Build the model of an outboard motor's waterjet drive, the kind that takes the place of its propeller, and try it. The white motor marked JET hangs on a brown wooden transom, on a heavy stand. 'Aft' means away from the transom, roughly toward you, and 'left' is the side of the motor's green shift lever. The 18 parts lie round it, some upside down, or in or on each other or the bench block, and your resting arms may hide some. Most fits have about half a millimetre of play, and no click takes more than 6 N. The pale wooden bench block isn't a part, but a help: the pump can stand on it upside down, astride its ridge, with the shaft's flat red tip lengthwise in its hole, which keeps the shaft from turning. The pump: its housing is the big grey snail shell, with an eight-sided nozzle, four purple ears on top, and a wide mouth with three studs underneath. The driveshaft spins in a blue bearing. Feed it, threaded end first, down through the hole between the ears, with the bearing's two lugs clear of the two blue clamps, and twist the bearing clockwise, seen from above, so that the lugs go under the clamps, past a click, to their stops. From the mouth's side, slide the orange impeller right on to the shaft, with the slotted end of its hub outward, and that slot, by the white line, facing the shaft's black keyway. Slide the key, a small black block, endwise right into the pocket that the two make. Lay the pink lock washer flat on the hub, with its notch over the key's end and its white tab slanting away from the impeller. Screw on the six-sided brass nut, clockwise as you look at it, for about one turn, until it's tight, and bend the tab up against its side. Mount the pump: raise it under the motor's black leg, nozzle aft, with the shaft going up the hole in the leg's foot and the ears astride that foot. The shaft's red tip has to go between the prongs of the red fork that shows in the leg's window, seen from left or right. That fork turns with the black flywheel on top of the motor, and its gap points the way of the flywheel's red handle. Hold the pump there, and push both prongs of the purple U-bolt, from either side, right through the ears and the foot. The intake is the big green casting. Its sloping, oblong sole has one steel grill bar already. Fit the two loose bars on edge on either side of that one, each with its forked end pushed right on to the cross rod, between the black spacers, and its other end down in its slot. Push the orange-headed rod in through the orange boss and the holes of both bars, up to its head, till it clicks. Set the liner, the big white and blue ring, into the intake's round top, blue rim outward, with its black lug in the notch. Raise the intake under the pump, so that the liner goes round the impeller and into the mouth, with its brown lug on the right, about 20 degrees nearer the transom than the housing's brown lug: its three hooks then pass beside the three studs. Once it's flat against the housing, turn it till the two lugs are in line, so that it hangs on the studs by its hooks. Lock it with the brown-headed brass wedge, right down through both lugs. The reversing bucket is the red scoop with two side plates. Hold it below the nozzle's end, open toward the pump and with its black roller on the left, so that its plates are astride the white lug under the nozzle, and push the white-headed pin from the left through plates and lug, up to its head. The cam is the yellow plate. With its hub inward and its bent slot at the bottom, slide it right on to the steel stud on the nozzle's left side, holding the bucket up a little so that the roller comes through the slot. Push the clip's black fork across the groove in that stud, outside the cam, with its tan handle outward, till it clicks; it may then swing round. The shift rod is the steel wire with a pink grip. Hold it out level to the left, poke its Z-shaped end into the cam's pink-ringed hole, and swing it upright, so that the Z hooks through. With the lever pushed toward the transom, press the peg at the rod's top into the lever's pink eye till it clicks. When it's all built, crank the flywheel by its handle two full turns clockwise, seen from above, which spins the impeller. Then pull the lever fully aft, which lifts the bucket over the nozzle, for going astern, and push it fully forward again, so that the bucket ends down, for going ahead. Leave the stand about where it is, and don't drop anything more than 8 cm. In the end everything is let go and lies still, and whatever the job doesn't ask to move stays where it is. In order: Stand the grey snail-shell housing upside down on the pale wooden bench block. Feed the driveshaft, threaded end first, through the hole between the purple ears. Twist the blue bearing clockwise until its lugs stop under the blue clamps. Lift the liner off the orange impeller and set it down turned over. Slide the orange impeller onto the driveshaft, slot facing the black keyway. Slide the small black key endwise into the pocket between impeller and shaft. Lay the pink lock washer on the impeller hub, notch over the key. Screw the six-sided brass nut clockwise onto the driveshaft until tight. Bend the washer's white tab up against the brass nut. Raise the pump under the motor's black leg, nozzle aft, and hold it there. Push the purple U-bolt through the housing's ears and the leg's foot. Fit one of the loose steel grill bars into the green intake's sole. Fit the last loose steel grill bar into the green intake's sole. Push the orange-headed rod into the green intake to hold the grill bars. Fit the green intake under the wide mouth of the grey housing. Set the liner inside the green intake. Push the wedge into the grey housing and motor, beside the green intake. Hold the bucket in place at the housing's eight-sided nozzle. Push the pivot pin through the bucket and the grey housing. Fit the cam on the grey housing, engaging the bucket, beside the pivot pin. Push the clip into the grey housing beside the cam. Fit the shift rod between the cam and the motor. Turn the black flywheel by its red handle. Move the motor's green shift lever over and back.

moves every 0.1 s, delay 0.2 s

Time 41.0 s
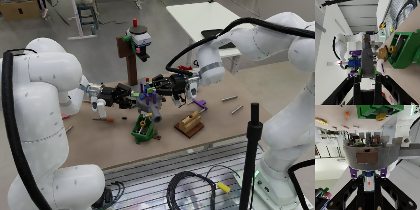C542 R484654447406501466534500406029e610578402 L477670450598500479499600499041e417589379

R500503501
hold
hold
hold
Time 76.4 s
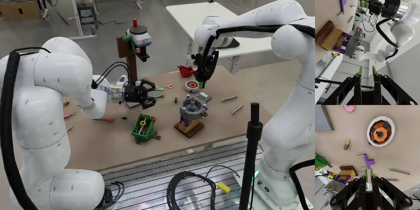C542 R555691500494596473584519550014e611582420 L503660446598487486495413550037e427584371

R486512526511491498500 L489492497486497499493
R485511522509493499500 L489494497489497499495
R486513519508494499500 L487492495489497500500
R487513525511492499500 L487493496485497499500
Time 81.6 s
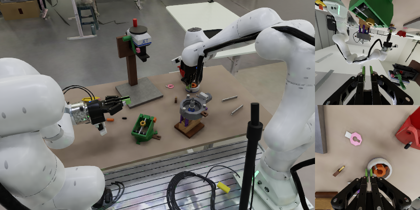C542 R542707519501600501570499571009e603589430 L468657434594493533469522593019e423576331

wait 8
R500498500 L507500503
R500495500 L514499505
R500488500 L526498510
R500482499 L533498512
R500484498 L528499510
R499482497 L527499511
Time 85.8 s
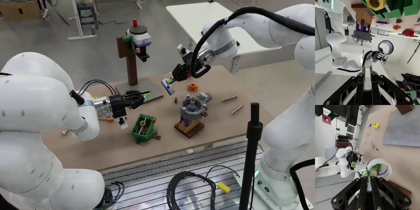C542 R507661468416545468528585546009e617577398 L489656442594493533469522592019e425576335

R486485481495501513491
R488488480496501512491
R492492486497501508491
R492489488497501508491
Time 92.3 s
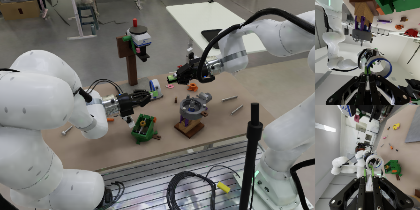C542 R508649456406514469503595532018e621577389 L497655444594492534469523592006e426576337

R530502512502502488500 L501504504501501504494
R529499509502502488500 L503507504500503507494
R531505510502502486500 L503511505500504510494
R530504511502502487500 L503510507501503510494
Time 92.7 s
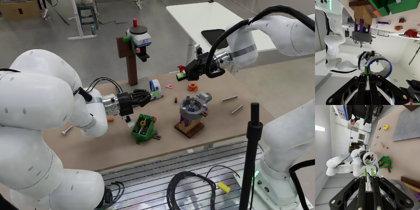C542 R520649461409529472519592535018e625577381 L497657444595496532470521593006e426576338

R530501511501502487500 L504511507501504510494
R531504511501502486500 L504514506500505513494
R529502512502502487500 L503511508500504512494
R529501510502502488500 L503511508501504512494
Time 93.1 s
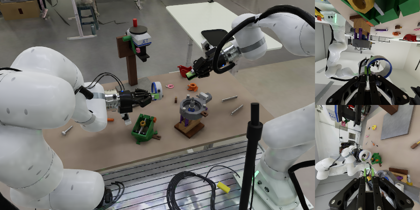C542 R532651465415547477537585536018e626579375 L498661446596511526472515595006e427576338

R532504510501502486500e503501495 L504516507501505513494
R526503510501501489500e503501498 L503512508500504510494
R517500506501500492500 L504511508500504511494
R514502505500501493500 L504516506501505515494
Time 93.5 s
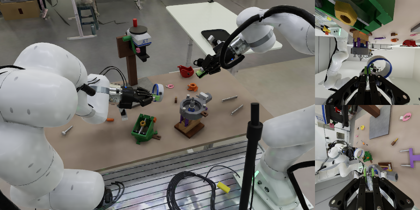C542 R544652470424562482553576537018e626579372 L499666448594527520476510597006e428576341

R511502504500501495500 L506517510501506518494
R504500501 L506517510501506517494
L504519510501506517494
L505517510501506517494
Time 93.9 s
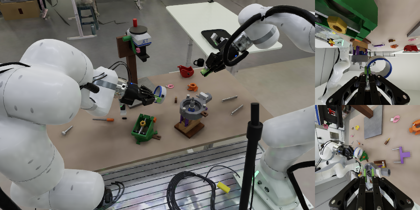C542 R548652472428568483559572537018e626580371 L500672451587547514482504598006e429577344

L506517510501506517494
L505517510501506517494
L504517509501506517494
L504517509501506517494
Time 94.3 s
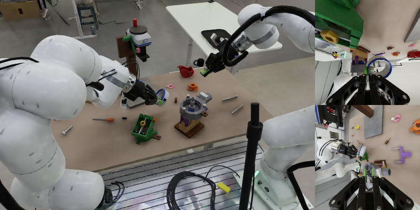C542 R548652472429568483559572537018e626580371 L502680454574567507491499600006e431577349

L505517510501506517494
L505517511502506517494
L505516511502505517494
L505517509501505517494
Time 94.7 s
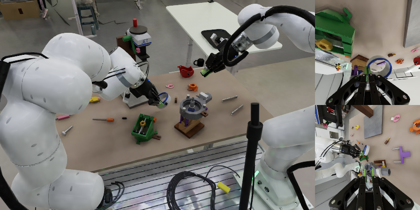C542 R548652472429568483559572537018e626580371 L503687457556583502501497600006e433579356

L505517509501506518494
L505516511501506518494
L504515510501505516494
L504514509501505514494
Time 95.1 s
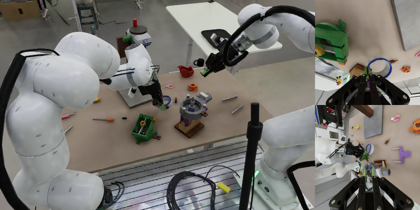C542 R548652472429568483559571537018e626579371 L504694461533594500510496599006e436582363

L503511507501504510494
L504508506501503508494
L502506505501503507494
L503507504500502508494
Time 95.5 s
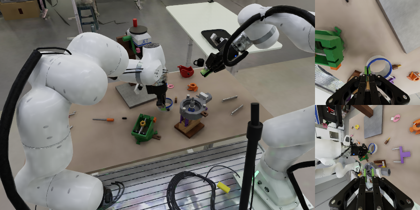C542 R548652472429568483559571537018e626579371 L504699463516599499517498599006e439585370

L504507504500502507494
L503505504500502505494
L503504504501502504494
L503505503501502505494
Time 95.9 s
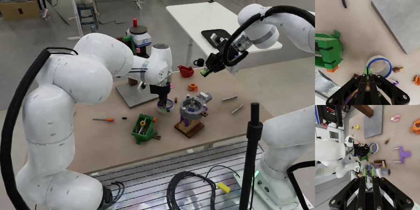C542 R548652472429568483559571537018e626579371 L505701465506600499520500598006e442588374

L504504502500501504494
L503502501
hold
hold
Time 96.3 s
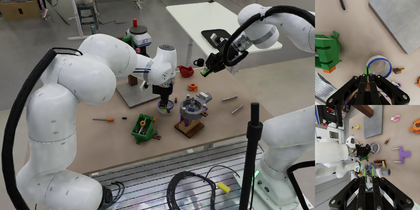C542 R548652472429568483559571537018e626579371 L505703465500600500522500598006e444589375

L503501499
L503501499
L502501500
hold
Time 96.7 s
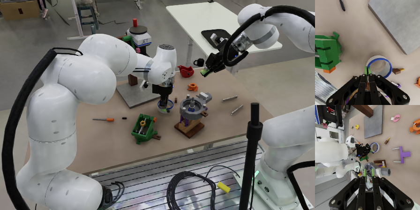C542 R548652472429568483559571537018e626579371 L505703466500600500522500598006e444589376

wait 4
L501502500501500499494
L501503500
L500507499502500500494
L500507499503500500494
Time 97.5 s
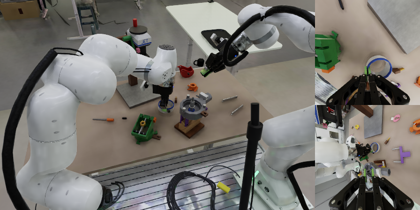C542 R548652472429568483559571537018e626579371 L506703466501600500522500598006e444589376

L500506500
L499505500
L499505501502500500494
L500504500
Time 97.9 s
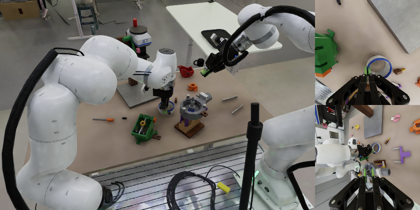C542 R548652472429568483559571537018e626579371 L506706466502600503522497597006e444589376

L499505499
L498503500
L499502500
L500503500
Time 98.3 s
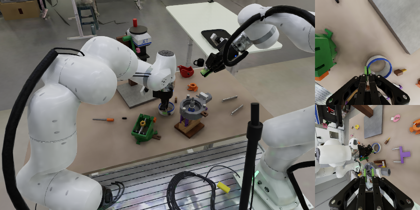C542 R548652472429568483559571537018e626579371 L506708466502600504522496597006e444589376

hold
hold
hold
hold
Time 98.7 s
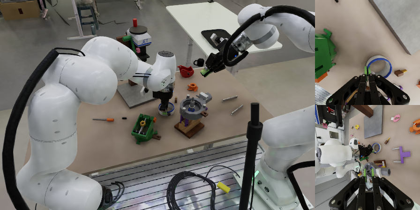C542 R548652472429568483559571537018e626579371 L506708466502600504522496597006e444590376

hold
hold
L500500499500500501514
L500500499500500500512
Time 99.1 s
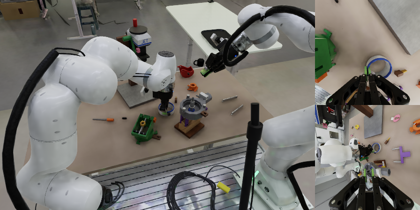C542 R548652472429568483559571537018e626579371 L506708466502600504522495597006e444590376

L500499499500500500511
hold
hold
hold
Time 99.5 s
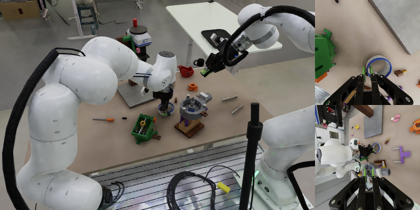C542 R548652472429568483559571537018e626579371 L506708466501600505522495597018e444589376

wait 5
R500502502501498499500 L499497500
R500505504502495498500 L500493500
R500509509504491495500 L499485499
R500512513505487494500 L500479499
R499513515506485493507 L493476497500503500500
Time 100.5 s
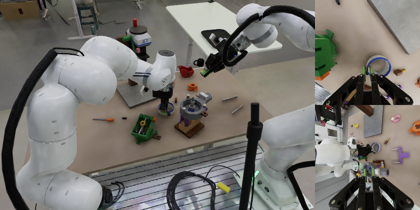C542 R549653473432570481559569542018e625579374 L506706466501600505522495597018e444589375

R500514515506485492507 L486476495499505500500
R500513514506487492508 L476480492499507500500
R499510512505488493500 L472481491500510500500
R500508510503490495500 L477487492500508500500
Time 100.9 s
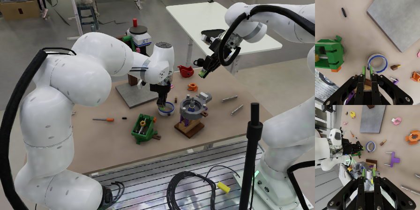C542 R549659479444579474555558559026e622577386 L502697464501600504528496596018e441585369

R500509510503490495500 L476487492500508500500
R500509510505489495500 L474487492499510501500
R499509509505490495500 L474486492500509500500
R499510511504490495507 L474485492500509500500
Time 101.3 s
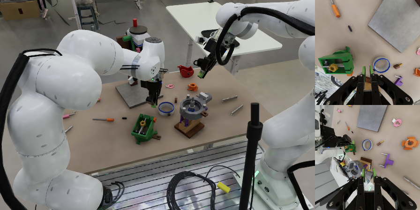C542 R549663483455585471549550571029e620577394 L491690461501600504540496591018e437581361

R500511513505488494507 L473487491500510500500
R499509510504491495505 L477489493499507500500
R499509510505490494500 L484492495500505500500
R501512513506487493500 L489495496500505500500
